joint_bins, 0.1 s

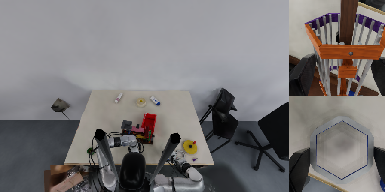R joints -68 -105 94 -25 85 14 5, 220 -228 37, 44 26 -86, 48 -88 -2, 72. L joints -108 49 -99 -10 -15 -2 -65, 224 31 81, -11 -10 -99, -37 93 -5, 67. Camera -49 -47 1061, 65 3 -76, 6 -100 1

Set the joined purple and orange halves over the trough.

127 128 127 135 128 128 149 97 129 134 129 126 136 113 133 84
